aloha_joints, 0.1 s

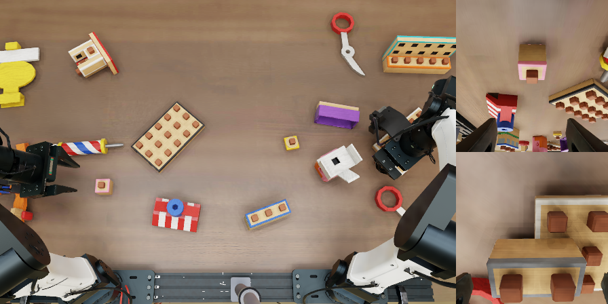R joints -27 103 68 -54 0 -65, 283 -392 57, 2 -2 -100, 62 -78 3, 95. L joints 36 96 66 -79 25 -51, 218 315 109, 1 -51 -86, 100 2 0, 50. Camera 32 -2 896, 29 -1 -96, 0 -100 1
[0.624, 1.673, 1.151, -1.376, 0.441, -0.889, 0.53, -0.470, 1.789, 1.182, -0.943, -0.001, -1.142, 0.99]

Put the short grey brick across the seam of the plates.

[0.624, 1.673, 1.151, -1.376, 0.441, -0.889, 0.54, -0.466, 1.822, 1.168, -0.916, -0.005, -1.147, 1.00]
